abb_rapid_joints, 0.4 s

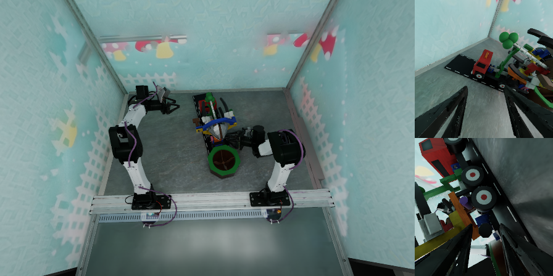R joints 9 109 30 51 -54 86, 341 -116 52, 39 88 -28, -40 -11 -91, 45. L joints 3 117 95 -28 61 28, 495 180 183, 34 -87 -36, -83 -46 31, 59. Camera -148 6 953, 48 0 -88, -2 -100 -1
T_ROB_R: MoveAbsJ [8.6,108.9,30.3,50.8,-54.3,85.6], vmax, fine, tool0;
T_ROB_R: g_MoveTo 44.6;
T_ROB_L: MoveAbsJ [2.5,117.4,94.6,-27.8,61.4,28.1], vmax, fine, tool0;
T_ROB_L: g_MoveTo 58.9;

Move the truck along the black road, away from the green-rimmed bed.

T_ROB_R: MoveAbsJ [8.5,109.0,30.6,50.8,-53.9,85.9], vmax, fine, tool0;
T_ROB_R: g_MoveTo 0.0;
T_ROB_L: g_MoveTo 59.6;
